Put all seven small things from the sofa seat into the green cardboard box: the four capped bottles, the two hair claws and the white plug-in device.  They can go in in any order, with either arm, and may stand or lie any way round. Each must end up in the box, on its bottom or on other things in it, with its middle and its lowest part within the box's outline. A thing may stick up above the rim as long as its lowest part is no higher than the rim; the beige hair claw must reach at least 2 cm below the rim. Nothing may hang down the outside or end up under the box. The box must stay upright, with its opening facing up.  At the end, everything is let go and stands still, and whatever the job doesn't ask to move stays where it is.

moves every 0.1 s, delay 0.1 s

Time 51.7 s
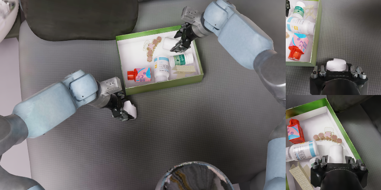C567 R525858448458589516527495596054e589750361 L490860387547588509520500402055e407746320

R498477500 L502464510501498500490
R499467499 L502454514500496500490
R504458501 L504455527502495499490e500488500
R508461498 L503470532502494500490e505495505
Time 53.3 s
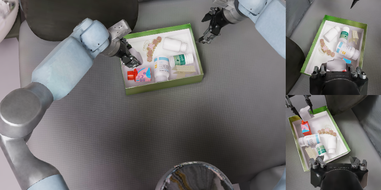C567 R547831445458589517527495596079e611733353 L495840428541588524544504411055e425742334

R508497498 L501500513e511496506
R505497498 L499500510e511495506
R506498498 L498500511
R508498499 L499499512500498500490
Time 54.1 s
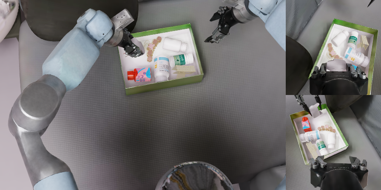C567 R553828444458589517527495596079e615731351 L496840437540588526548504413055e435743339

R504499499 L499502506500499501490
R504499499 L499502505
R503499499 L500501502
hold
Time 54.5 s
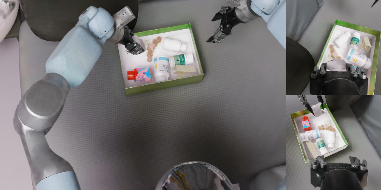C567 R554828443458589517527495596079e616731351 L497840439539588527549505413055e437743339

L499502499
L499502499
L499502499
hold
hold
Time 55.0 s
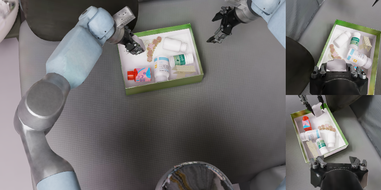C567 R554828443458589516527495596079e616731351 L497840439539588527549505413055e437744340

hold
L500513500
L500526500500499500490
L500531498
L500526499
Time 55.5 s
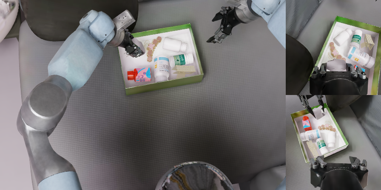C567 R554828443458589516527495596079e616731351 L496848439539588527550504413055e438748340

L500519501
L500511501
L500509501
L500509501
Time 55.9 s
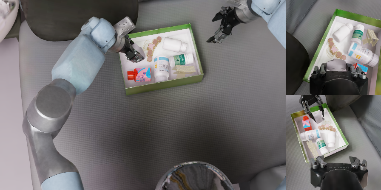C567 R554828443458589516527495596079e616731351 L496854439539588527550504413055e440752340

L500510500
L500508500
L500506501
L501506501
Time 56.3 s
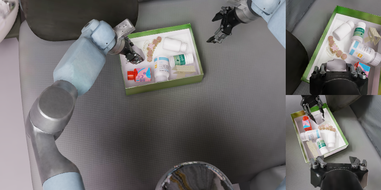C567 R554828443458589516527495596079e616731351 L496857439539588527550504413055e441754340

L501506500
L501504500
L500503500500500500514
L500503501500500499511e500507499
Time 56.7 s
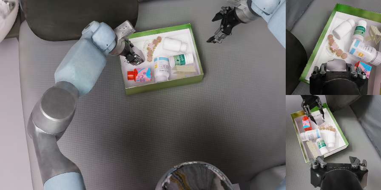C567 R554828443458589516527495596079e616731351 L496859439539588527550504414056e442756340

L501503500500500499508e499507499
L502501500
hold
hold
